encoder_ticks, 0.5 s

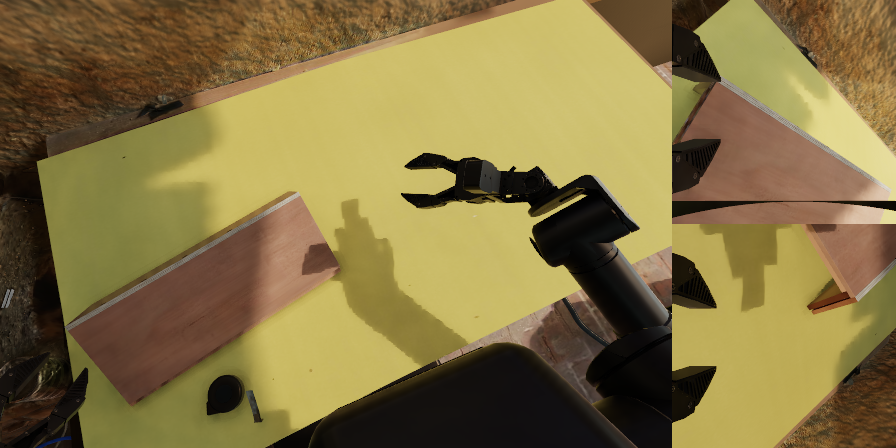R joints 20 -39 -15 -128 2 24 55, 448 -253 100, 58 54 -61, 81 -45 38, 56. L joints 65 42 59 -117 26 -7 -48, 316 451 148, 74 -41 -54, -65 -64 -40, 56. Camera 155 33 762, 36 -14 -92, -36 -93 0
2280,1602,1877,591,2070,2322,2671,56,2793,2521,2721,716,2345,1973,1499,56

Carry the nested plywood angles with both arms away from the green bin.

1956,1571,2214,754,2183,2236,2702,54,2760,2684,2738,893,2258,1862,1422,54
